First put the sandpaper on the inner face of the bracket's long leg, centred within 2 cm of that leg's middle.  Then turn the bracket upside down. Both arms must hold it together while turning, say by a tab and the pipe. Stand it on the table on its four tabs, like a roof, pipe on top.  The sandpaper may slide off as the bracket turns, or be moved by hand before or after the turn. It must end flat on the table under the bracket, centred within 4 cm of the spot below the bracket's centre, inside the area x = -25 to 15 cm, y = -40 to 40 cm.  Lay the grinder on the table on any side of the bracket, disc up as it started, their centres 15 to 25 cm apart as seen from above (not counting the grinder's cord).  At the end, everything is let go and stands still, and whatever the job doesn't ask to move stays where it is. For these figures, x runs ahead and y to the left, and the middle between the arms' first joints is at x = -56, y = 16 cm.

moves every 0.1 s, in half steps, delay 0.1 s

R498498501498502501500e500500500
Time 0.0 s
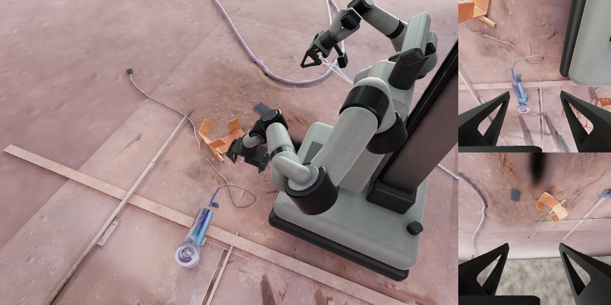C552 R568676495450584520456496410089e665667491 L513718403498600501590502456089e537632330

R496494504493506504500e501504497
R490490512485512510500e503510496 L500498504
R485482519477518516500e504514494
R479470529469524522500e503518492
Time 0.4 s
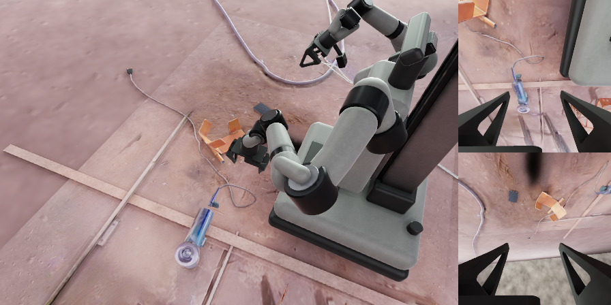C552 R567676495449584517453489412089e665668491 L513718403498600501590502456089e537632330

R475464539462530528500e502522490
R474456551456534533500e501528488
R474450564452538538500e500532487
R475444580448542544500e497536486
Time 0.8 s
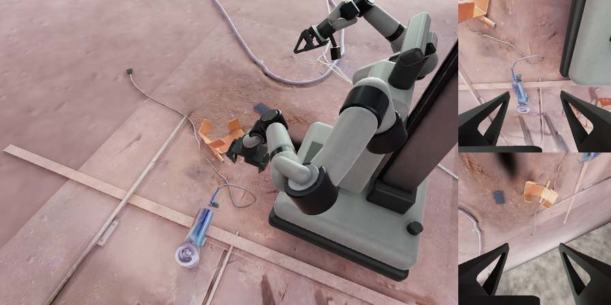C552 R562669502436577506442457431089e665672489 L513718403498600501590502456089e537632330

R480442595445544547500e495540485
R490444614443548551500e489542483
R499448632440552555500e485546483
R511458651437554558500e480548483
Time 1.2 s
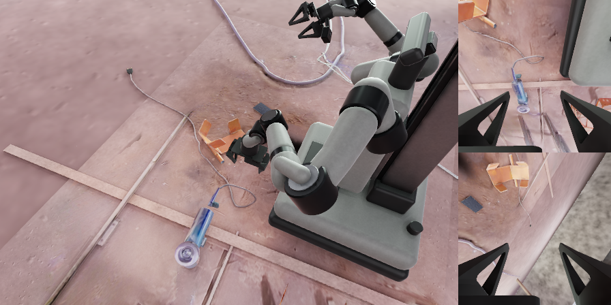C552 R557657524413549503451415482089e663681486 L513718403498600501590502456089e537632330

R524476665437556558500e476550483
R539500673436560556500e470550481
R549530674436562555500e465552479
R557564673436564552500e459552480
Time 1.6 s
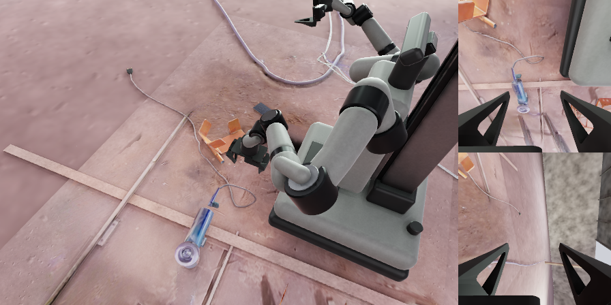C552 R563657557405519526491408537089e658691482 L513718403498600501590502456089e537632330

R559600658434564547500e452550479
R554632639433562540500e445548480
R543662613434560533500e441544480
R528684582435558526500e437540482
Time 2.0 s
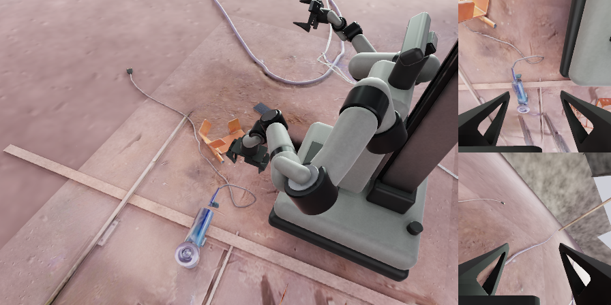C552 R573683586420514558538438569089e648700478 L513718403498600501590502456089e537632330

R511698548436552519500e433538482
R491704513436546512500e430532481
R473702482436542503500e428528482
R455692451438534497500e427522483
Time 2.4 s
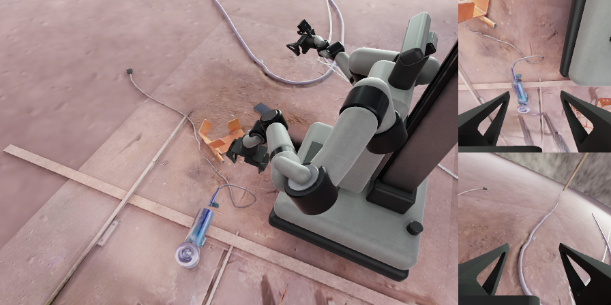C552 R573720591438535570564471572089e637706475 L513718403498600501590502456089e537632330

R442672428443526493500e427516483
R436652411449520487500e429512484
R429630399453514483500e434508484
R430608392457508481500e436504485
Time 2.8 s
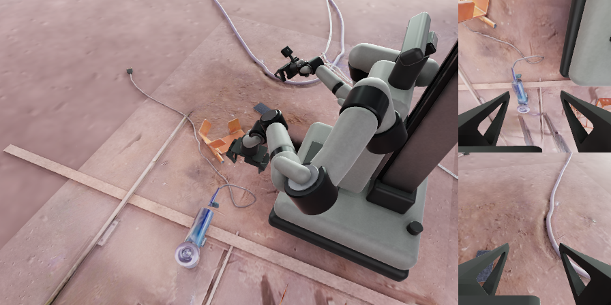C552 R562754575453565559575494566089e624709472 L513718403498600501590502456089e537632330

R433584393463504480500e442502487
R440564398470502481500e446500487
R446550406473498482500e453498487
R457538419479496484500e460496491
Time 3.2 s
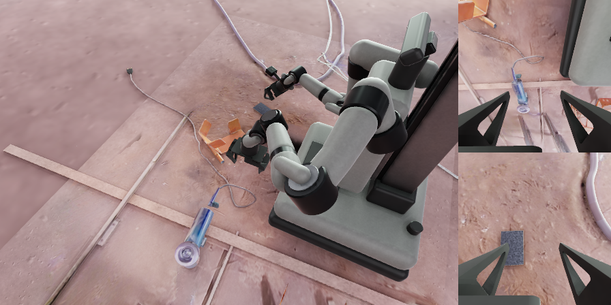C552 R548772551465585539575501566089e612710469 L513718403498600501590502456089e537632330

R466524436484496486500e469496491
R477514453490498489500e477496494
R487508473495498494500e487498496
R496506488e493498499
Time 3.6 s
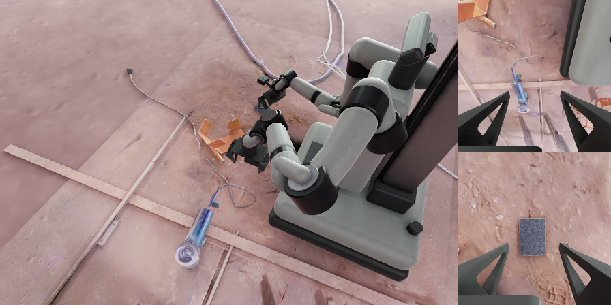C552 R543775542470590532574501567089e607709468 L513718403498600501590502456089e537632330

R499504494
R499504494
R499504494
R499504494
R500504496
R498504496
hold
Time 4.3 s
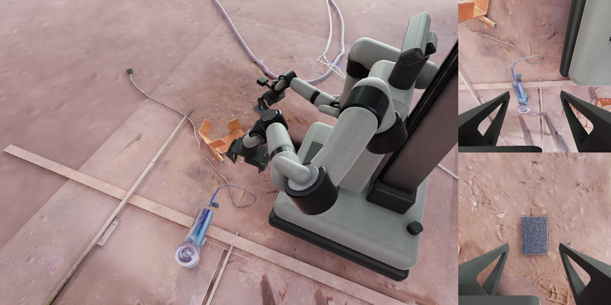C552 R543776542471590532574501567089e607709467 L513718403498600501590502456089e537632330

hold
hold
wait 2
R498504501500500500491
R497506504500500500491
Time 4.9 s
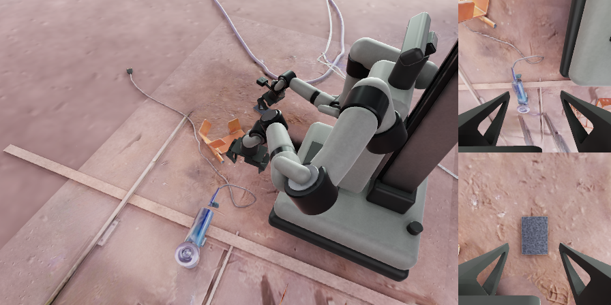C552 R543776541471590531574501567087e607709468 L513718403498600501590502456089e537632330

R496508504500500500495
R495504507
R495504507
R493504508
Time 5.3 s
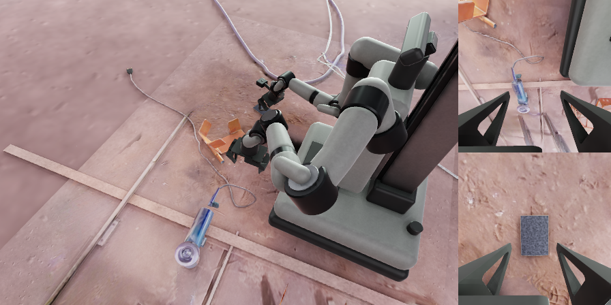C552 R543778542472591530574501567080e606708468 L513718403498600501590502456089e537632330

R495506507
R495504507
R495504507
R495506507
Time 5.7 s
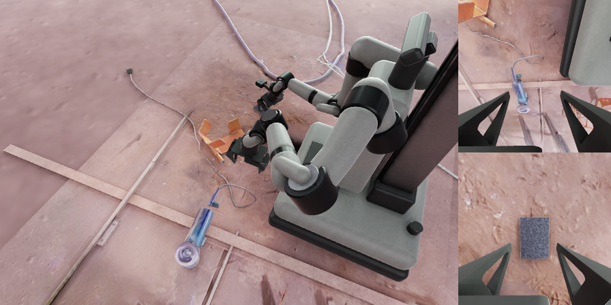C552 R542780542471591530574501567080e604708469 L513718403498600501590502456089e537632330

R495506507
R496504506
R495504507
R495506507
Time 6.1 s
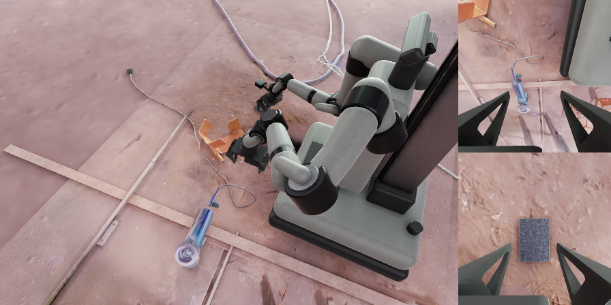C552 R541781543471591530574501567080e603707470 L513718403498600501590502456089e537632330

R495506507
R496504506
R497504504
R497508504
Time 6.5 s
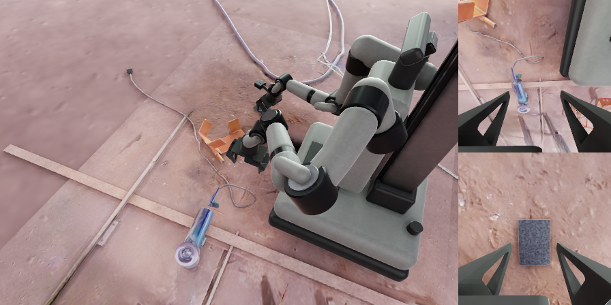C552 R541783544471591530574501567080e602706471 L513718403498600501590502456089e537632330

R497510504
R497506504
R497502504
R497502504
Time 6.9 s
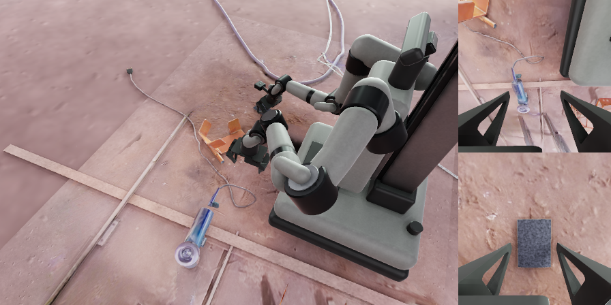C552 R541784544471591530574501567080e602706471 L513718403498600501590502456089e537632330

R497504504
R497506504
R497504504
R497504504
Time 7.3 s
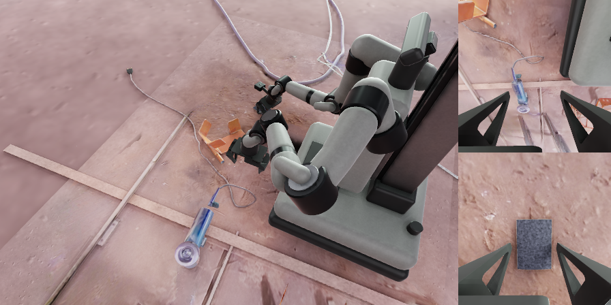C552 R541786544472591530574501567080e601705472 L513718403498600501590502456089e537632330

R497504504
R499506503
R500500500
R500500500500500500500
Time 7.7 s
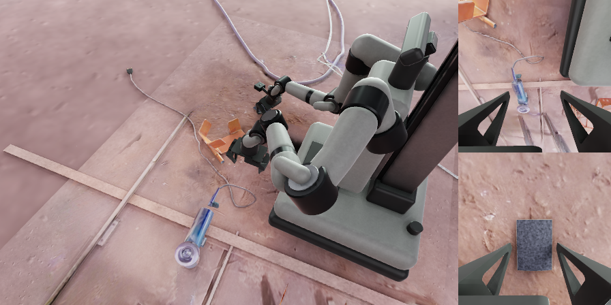C552 R541786544472591530574501567080e601705472 L513718403498600501590502456089e537632330

hold
hold
R500498500500500500474
R500498500500500500474
R499498503501500502486
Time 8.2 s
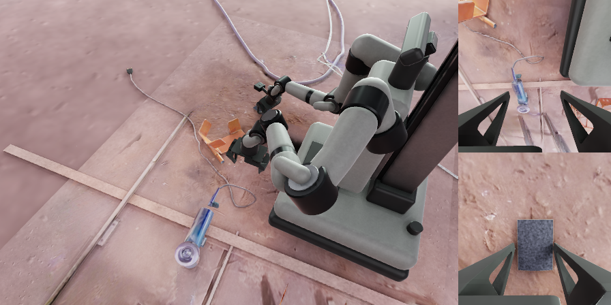C552 R541786543471591530574501567065e601705472 L513718403498600501590502456089e537632330

R500498504501500502494
R502498504500500500494
R501498502500500500494
R499498503501500502504
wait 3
R500478500
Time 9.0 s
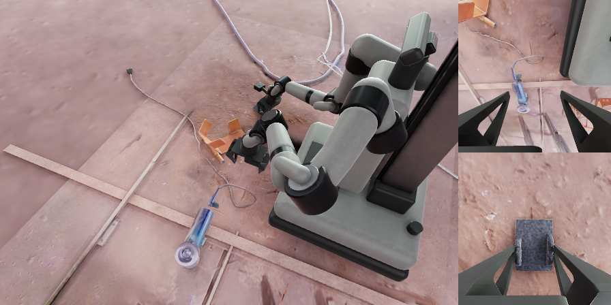C552 R540786543471591530574501568061e601705472 L513718403498600501590502456089e537632330

R502454499
R493428495
R485418487502498499500
R470432472504494498500
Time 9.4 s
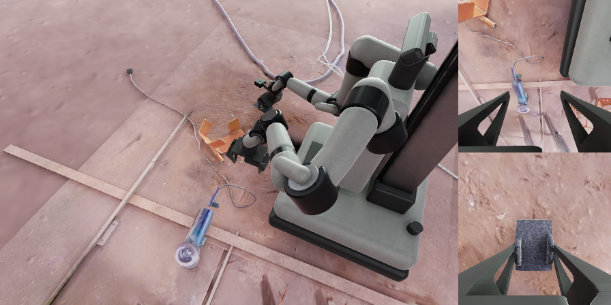C552 R540775542471591529573502568061e603707469 L513718403498600501590502456089e537632330

R457450454503492501500
R456464444500492500500
R479480468
R473480469502494499500
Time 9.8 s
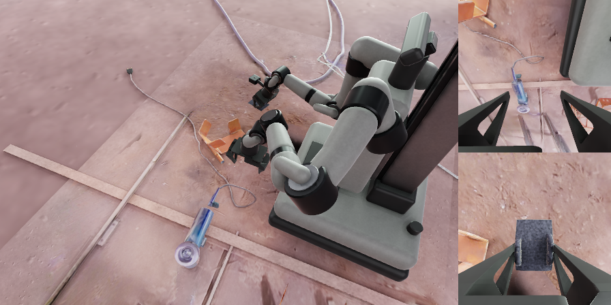C552 R532767534469591527569502572061e602708466 L513718403498600501590502456089e537632330

R466476459502492499500
R451468446503490501500e474502466
R469478469e477502471
R468484462499496503500
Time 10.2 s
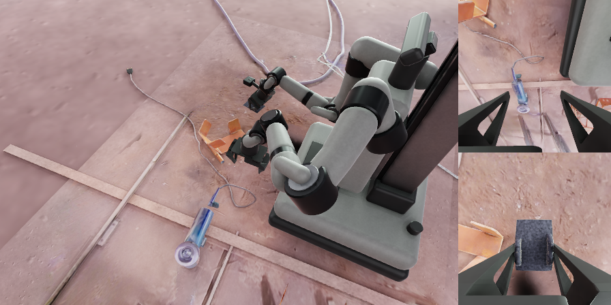C552 R526763526468591527566500575061e600709463 L513718403498600501590502456089e537632330

R463486453500492500500
R451482442500490500500
R468484467
R472490471503496501500
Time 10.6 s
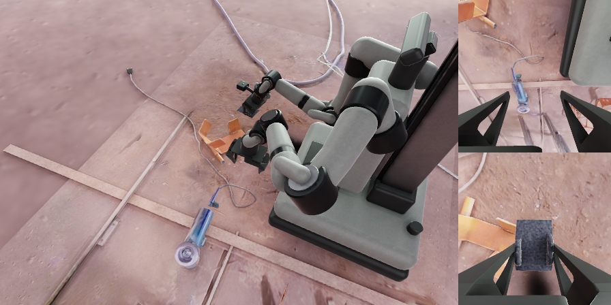C552 R519762516466591523561503579061e596709458 L513718403498600501590502456089e537632330

R464494460504494500500
R448496441503490501500e470494466
R465496466e475494472
R470510463497494499500
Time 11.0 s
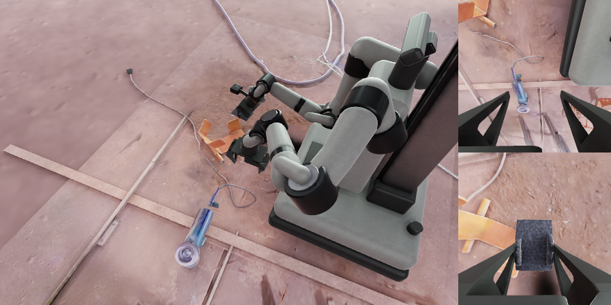C552 R511759509464590524557501582061e593708455 L513718403498600501590502456089e537632330

R463516453499492498500
R453516443500490500500
R468506462
R479506477504496498500
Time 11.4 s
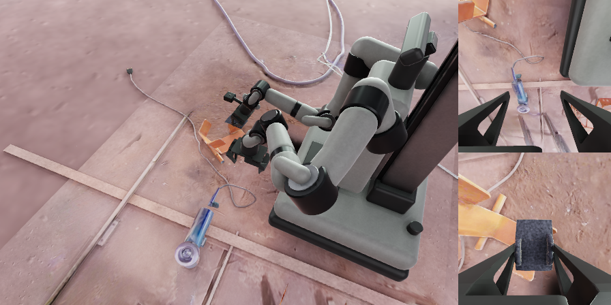C552 R504762498463591520552503585061e589707451 L513718403498600501590502456089e537632330

R478508478
R475508472502496499500e478490478
R479500479502496499500e480492479
R480502479
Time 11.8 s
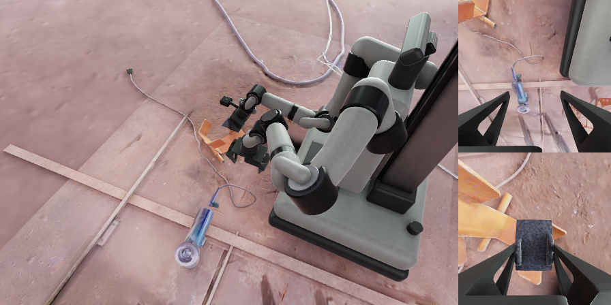C552 R500763495464591522551500586061e587706448 L513718403498600501590502456089e537632330

R486506480500496500500
R489504487
R490502489
R491502491
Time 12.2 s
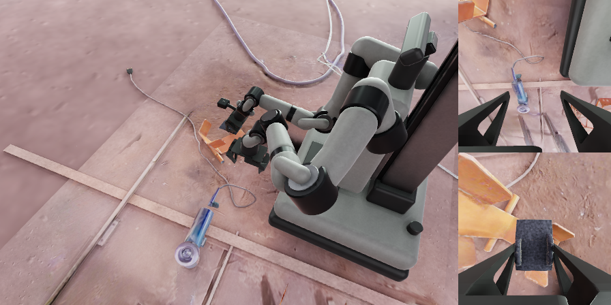C552 R498764492463591520549501587061e585705447 L513718403498600501590502456089e537632330

R491502491500498500500
R491502491
R492502493e489494487
R494498496e491496487
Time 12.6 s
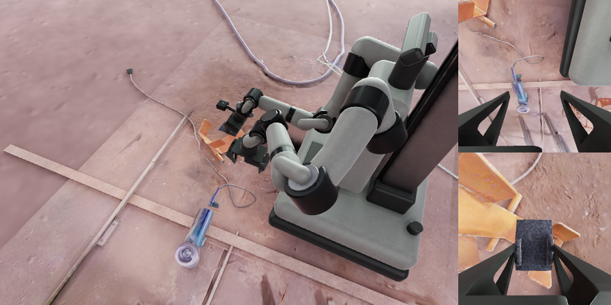C552 R498765491463591520549501587061e584704446 L513718403498600501590502456089e537632330

R493498495
hold
hold
hold
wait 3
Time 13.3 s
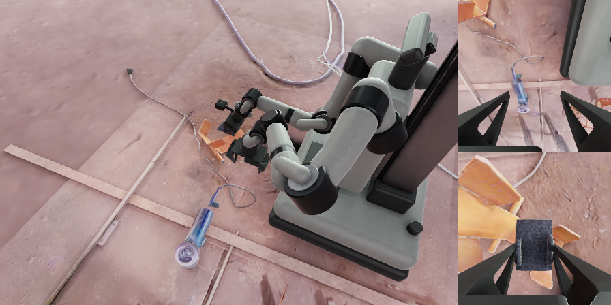C552 R496764490462591520548501588061e583704445 L513718403498600501590502456089e537632330

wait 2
R503516501
R504530500
R506540499502498499500
R505540497
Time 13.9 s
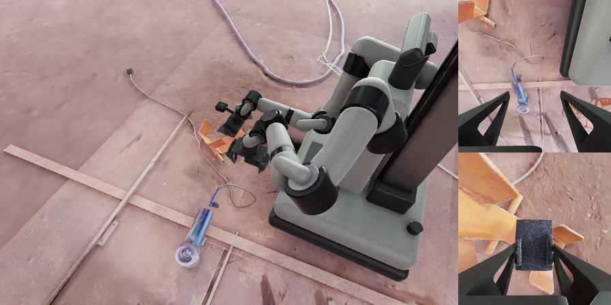C552 R496768490462590520548501588061e583704445 L513718403498600501590502456089e537632330

R506536499
R507534501
R505528502
R503524501
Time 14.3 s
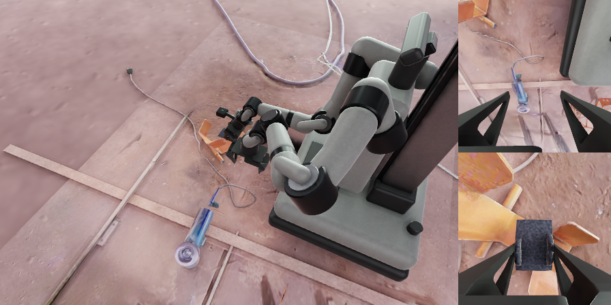C552 R497776489462591519548501588061e583704445 L513718403498600501590502456089e537632330

R501520502
R502516504
R498510505
R498508505
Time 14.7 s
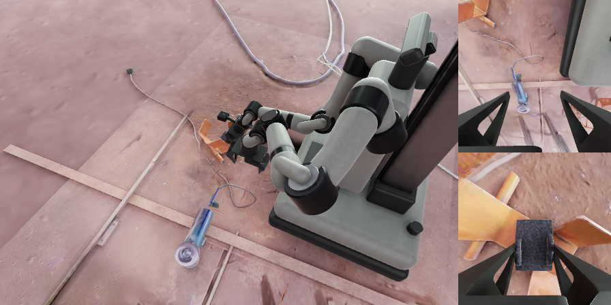C552 R498780489462591519548501588061e583704445 L513718403498600501590502456089e537632330

R497508504
R497508504
R497504504
R497502504
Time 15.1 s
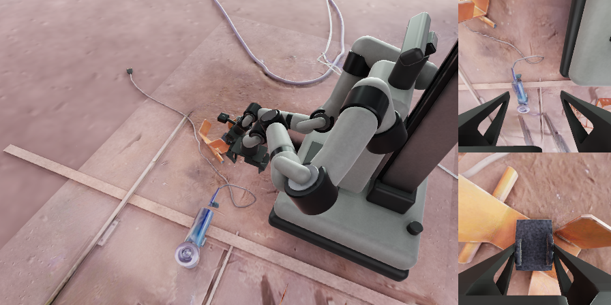C552 R498783489462591519547501588061e582703446 L513718403498600501590502456089e537632330

R497502504
R498504505
R498502505
R497498504
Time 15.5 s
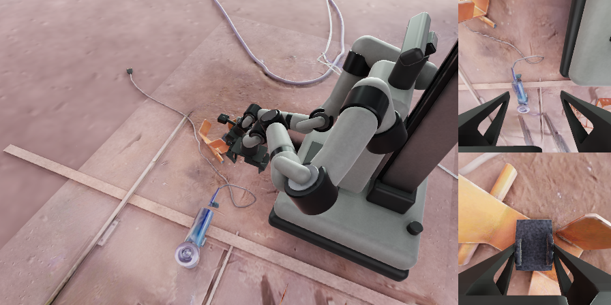C552 R498784489462591519548501588061e582703447 L513718403498600501590502456089e537632330

R497496504502500499514
R497496504502500499512
R497496504500500500508
R499496503
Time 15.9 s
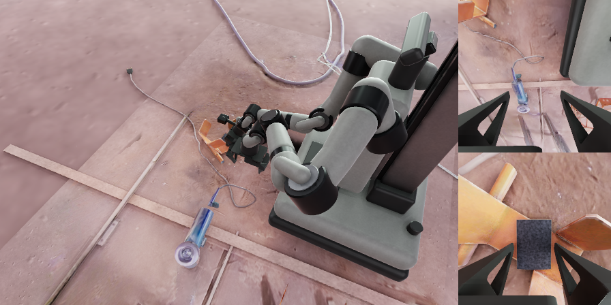C552 R498784489463591519547501588072e582703447 L513718403498600501590502456089e537632330

hold
hold
R499490503
R498482501
R496468502
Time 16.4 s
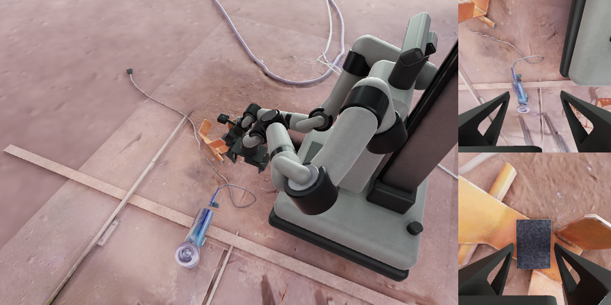C552 R498783489463591519547501588072e582703447 L513718403498600501590502456089e537632330

R498462501
R503478501
R504496500
R504504500
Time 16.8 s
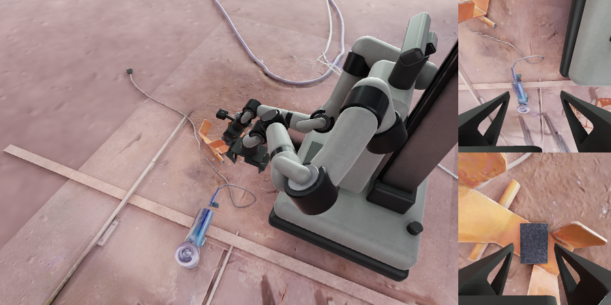C552 R497777490463591520548500588072e583703446 L513718403498600501590502456089e537632330

hold
hold
hold
R501504502
R501508502
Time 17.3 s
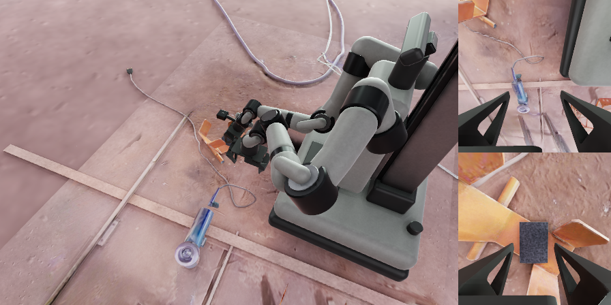C552 R498778490463591520548500588072e583704446 L513718403498600501590502456089e537632330

R500512500
R502514499
R503516496
R499514498
R501516497
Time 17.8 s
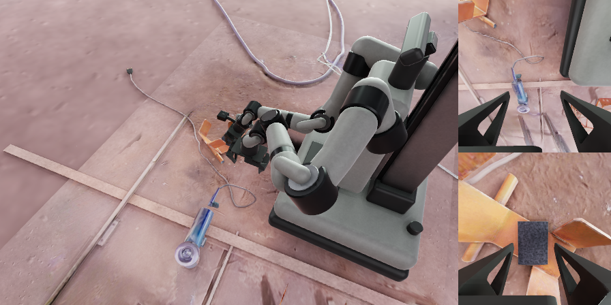C552 R498780490463591520548500588072e583703446 L513718403498600501590502456089e537632330

R499514498
R499512498
R499510498
R499508498
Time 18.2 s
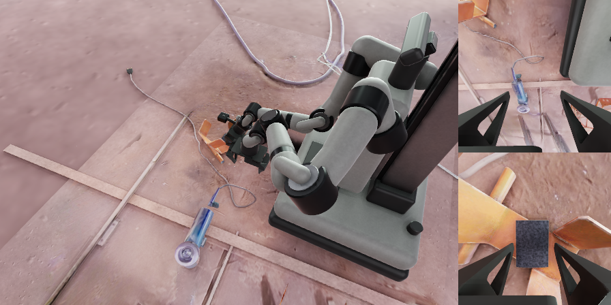C552 R498783490463591520548500588072e582703447 L513718403498600501590502456089e537632330

R499510498
R499510498
R498508496
R498508496
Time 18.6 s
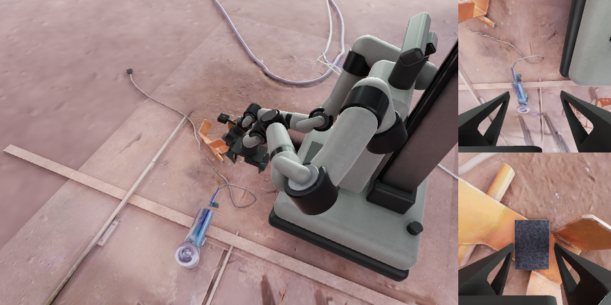C552 R498784490463591520547501588072e582703447 L513718403498600501590502456089e537632330

R498508496
R498508496
R498510496
R500500500
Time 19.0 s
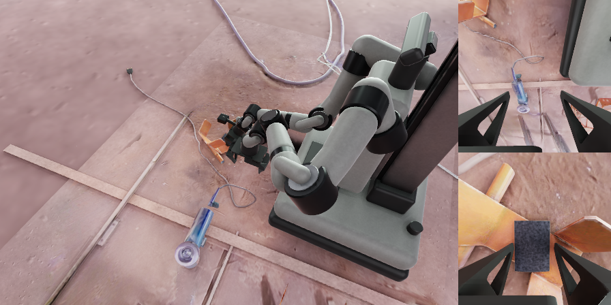C552 R498785490462590520547501588072e581702448 L513718403498600501590502456089e537632330

R500500500
hold
hold
R500500500500500500483
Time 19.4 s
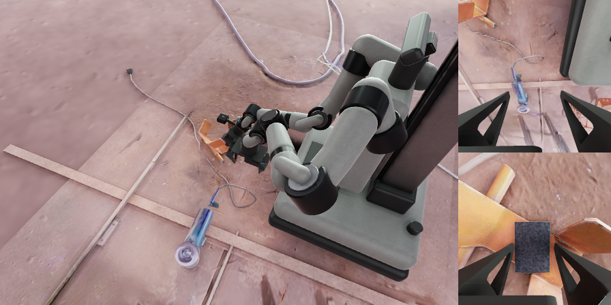C552 R497785490462591520547501588072e581702448 L513718403498600501590502456089e537632330

R499502498500500500483
R499500498500500500491
R502502499500500500494
R500502500500500500494
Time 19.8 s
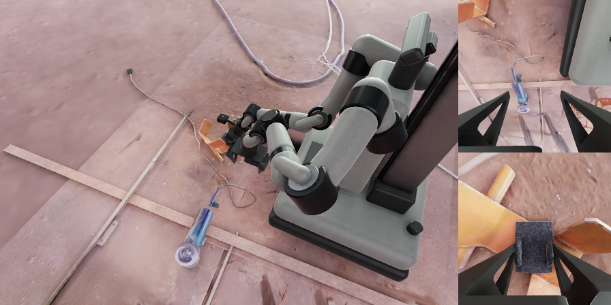C552 R497785490462591519547501588061e581702448 L513718403498600501590502456089e537632330

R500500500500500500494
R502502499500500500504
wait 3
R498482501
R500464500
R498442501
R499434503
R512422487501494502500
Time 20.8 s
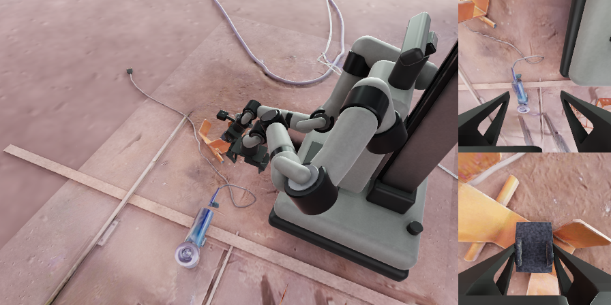C552 R497777490463591520547500588061e584704446 L513718403498600501590502456089e537632330

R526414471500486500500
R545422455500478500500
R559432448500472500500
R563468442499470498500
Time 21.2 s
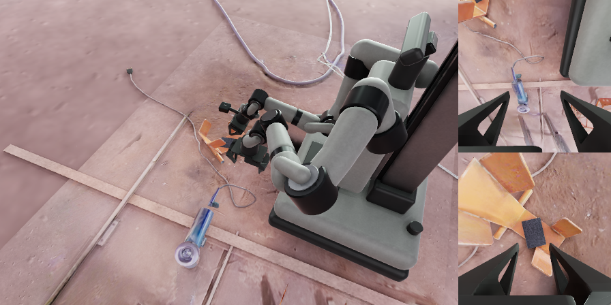C552 R503757481459590515534500594053e594709446 L513718403498600501590502456089e537632330

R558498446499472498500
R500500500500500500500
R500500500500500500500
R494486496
